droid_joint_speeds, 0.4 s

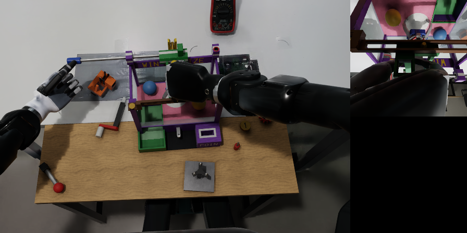R joints -107 -36 117 7 -33 0 -12, 534 -21 191, 59 1 -81, -3 100 -1, 15, tips -6 91 167, -6 133 176, -16 97 119, -34 98 119, -51 98 109. L joints -62 56 -72 22 -124 1 2, 605 245 196, 51 -75 41, 70 9 -71, 15, tips -14 99 168, -14 141 176, 1 103 122, 22 107 121, 38 110 118. Camera 149 -7 872, 40 1 -92, -3 -100 -3

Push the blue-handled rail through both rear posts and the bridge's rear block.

[0.00, 0.00, 0.00, 0.00, 0.00, 0.00, 0.00, 1.00, 0.000, 0.000, 0.000, 0.000, 0.000, 0.000, 0.000, 0.000, 0.000, 0.000, 0.000, 0.000, 0.000, 0.000, 0.000, -0.02, -0.03, 0.01, -0.05, 0.00, -0.03, 0.08, 1.00, 0.000, 0.000, 0.000, 0.000, 0.000, 0.000, 0.000, 0.000, 0.000, 0.000, 0.000, 0.000, 0.000, 0.000, 0.000]
